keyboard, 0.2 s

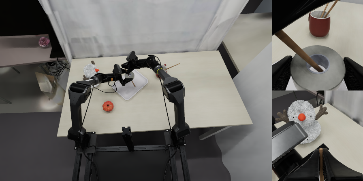R -98 826 650, -86 44 26, 36 14 92, 4. L -63 910 625, 88 33 34, 37 -2 -93, 74. Camera 1041, -1 88 48, 100 1 0

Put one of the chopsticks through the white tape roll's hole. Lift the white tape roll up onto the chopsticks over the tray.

R> f1 z16 L> x41
